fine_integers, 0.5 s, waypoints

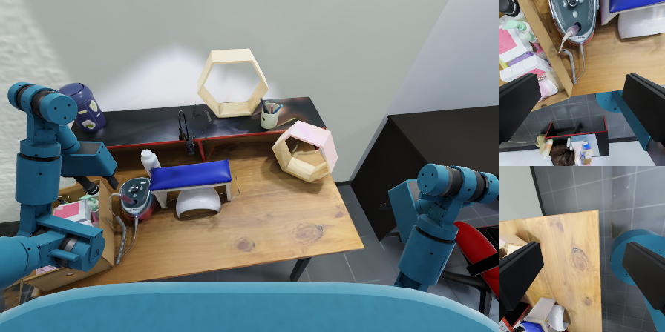R 384 -414 254, 27 1 -96, -96 -3 -27, 72. L 467 424 319, 3 1 -100, -1 -100 -1, 72. Base. Head 0 50. Camera 64 -2 886, 64 -1 -77, 0 -100 1
38411,-41357,25416,-21061,20441,-2787,7200,46653,42449,31884,-31286,122,-391,7200,0,0,0,0,8780

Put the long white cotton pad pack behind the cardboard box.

38390,-41351,25409,-21066,20443,-2780,7200,46681,42438,31875,-31303,121,-451,7200,997,-1360,-498,0,8780
